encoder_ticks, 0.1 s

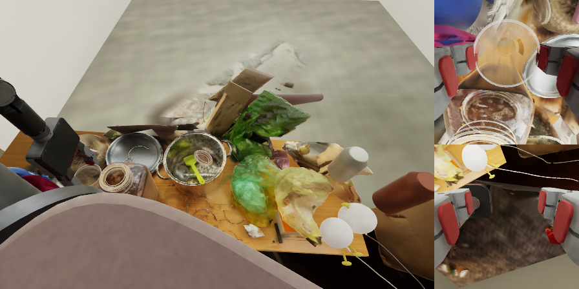R joints -34 72 -116 116 72 -148 -113, 330 -437 418, -3 -2 -100, 0 -100 2, 106. L joints 17 -17 10 -108 96 -65 57, 128 613 197, -3 4 -100, 87 48 0, 88. Torso joints 441. Base. Head 29 56. Camera 71 39 914, 49 26 -83, 48 -88 1
1658,2862,733,3367,2865,364,761,106,2245,1853,2162,823,3141,1313,2696,88,441,0,0,2048,2373,2687

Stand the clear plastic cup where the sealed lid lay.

1658,2862,733,3366,2865,364,761,106,2207,1863,2083,881,3102,1199,2750,87,441,0,0,2049,2374,2686
